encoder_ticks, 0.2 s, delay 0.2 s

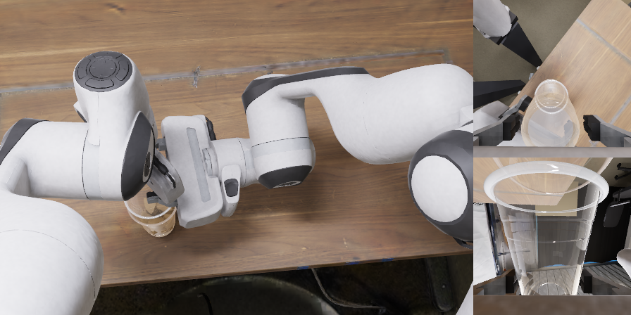R joints -19 34 43 -129 96 106 65, 417 143 235, -12 98 17, -99 -12 0, 70. L joints 1 -16 -14 -147 -5 131 -91, 416 155 270, 0 0 -100, 79 61 0, 78. Camera 4 39 1145, 43 -4 -90, -10 -99 0
1834,2433,2541,575,3145,3255,2791,70,2056,1866,1891,378,1990,3544,1008,78

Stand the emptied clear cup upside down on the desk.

1834,2433,2541,575,3145,3255,2791,70,2056,1864,1890,375,1990,3544,1008,63
